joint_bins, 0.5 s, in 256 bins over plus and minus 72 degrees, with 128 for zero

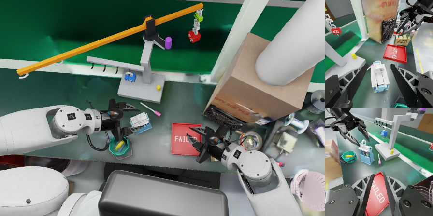R joints -126 -49 83 -124 5 16 37, 256 -66 139, 37 73 -58, 89 -45 0, 27. L joints 67 -8 -12 -119 -41 -4 -9, 271 126 137, 36 -71 -61, -90 -44 -1, 63. Camera 107 6 907, 27 5 -96, 20 -98 0

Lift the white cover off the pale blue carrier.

113 130 143 126 135 115 130 83 132 130 130 121 122 130 146 198
